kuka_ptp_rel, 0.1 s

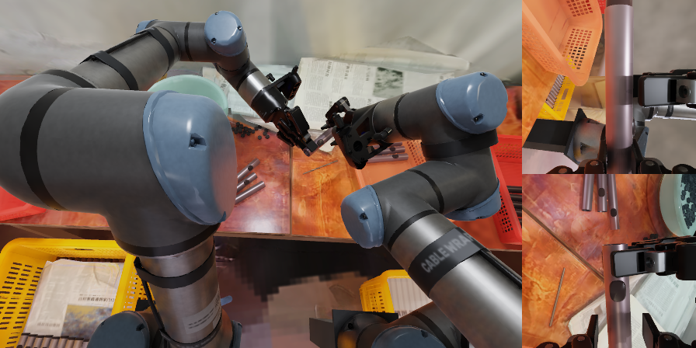R joints -65 -71 -133 -32 99 -105, 445 -141 241, 42 38 -82, 61 56 57, 42. L joints -92 -119 -84 -135 44 75, 416 -93 226, -68 -69 -26, -20 -17 96, 22. Camera 74 -2 750, 46 4 -89, 5 -100 -2

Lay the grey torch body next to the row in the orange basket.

R: PTP_REL {A1 0.09, A2 0.07, A3 0.05, A4 -0.17, A5 -0.12, A6 0.17}
R: GRIP(2.1)
L: GRIP(0.0)
